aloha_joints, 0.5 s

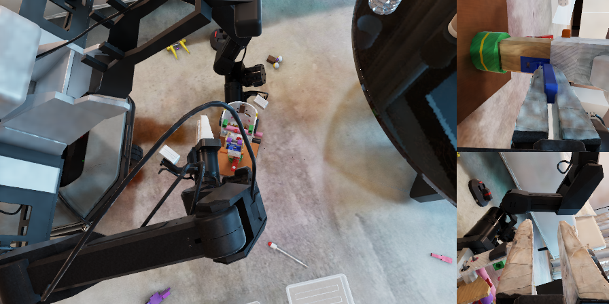R joints 27 117 -43 -59 65 -137, 235 3 315, -12 99 -1, 32 5 95, 20. L joints -13 145 -85 -45 -62 -18, 318 61 107, 4 -96 -28, -7 -28 96, 9. Camera 298 -308 987, 0 33 -94, 100 0 0
[-0.223, 2.533, -1.487, -0.782, -1.074, -0.309, 0.09, 0.480, 2.041, -0.749, -1.030, 1.130, -2.397, 0.20]

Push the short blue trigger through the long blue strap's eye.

[-0.230, 2.545, -1.509, -0.773, -1.076, -0.313, 0.00, 0.480, 2.041, -0.749, -1.030, 1.130, -2.397, 0.20]
